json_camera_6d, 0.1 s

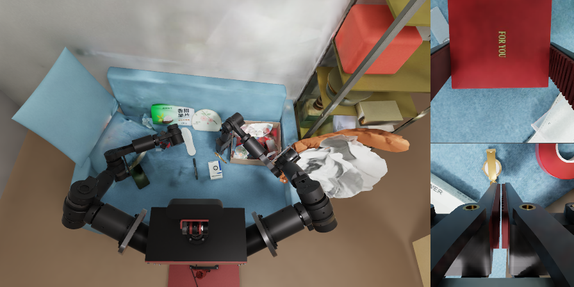R 38 58 1571, -5 38 92, 71 -63 30, 1. L -310 -17 1616, -26 19 95, 46 -84 29, 76. Camera 1491, 2 -46 -89
{"right": {"position": [0.038, 0.058, 1.571], "rotation": [-0.697, -0.675, 0.240, 0.715, -0.631, 0.302], "gripper": 0.001}, "left": {"position": [-0.310, -0.017, 1.616], "rotation": [-0.848, -0.513, -0.132, 0.462, -0.838, 0.290], "gripper": 0.076}}

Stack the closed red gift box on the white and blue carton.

{"right": {"position": [0.038, 0.058, 1.571], "rotation": [-0.697, -0.675, 0.240, 0.715, -0.631, 0.302], "gripper": 0.016}, "left": {"position": [-0.310, -0.017, 1.616], "rotation": [-0.849, -0.512, -0.132, 0.461, -0.839, 0.290], "gripper": 0.059}}
